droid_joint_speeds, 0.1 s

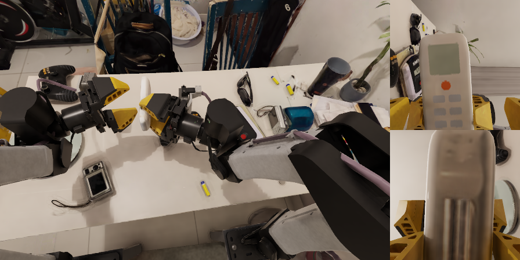R joints 26 96 26 68 -34 90, 317 33 182, 50 87 -2, -3 -1 -100, 54. L joints 0 100 33 67 71 -91, 345 75 190, 33 -94 0, 2 0 100, 84. Camera 56 -7 578, 44 -14 -88, -15 -98 8

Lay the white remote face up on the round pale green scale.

[0.00, 0.00, 0.00, 0.00, 0.00, 0.00, 0.50, -0.15, 0.04, 0.10, -0.13, -0.15, 0.01, 0.13]
